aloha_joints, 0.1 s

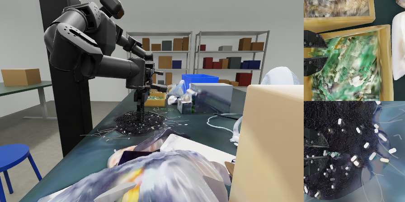R joints -14 -59 42 -120 -137 34 -78, 254 -206 35, -5 8 -100, -14 -99 -7, 22. L joints -74 83 -100 -121 134 45 55, 256 325 73, 0 0 -100, -5 -100 0, 21. Camera 352 -943 323, -5 97 -24, 100 5 0
[-1.289, 1.446, -1.749, -2.116, 2.341, 0.789, 0.958, 0.19, -0.239, -1.029, 0.735, -2.097, -2.389, 0.597, -1.366, 0.20]

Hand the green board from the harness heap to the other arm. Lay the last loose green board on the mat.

[-1.278, 1.439, -1.757, -2.106, 2.322, 0.779, 0.943, 0.20, -0.263, -1.032, 0.774, -2.088, -2.378, 0.586, -1.340, 0.19]
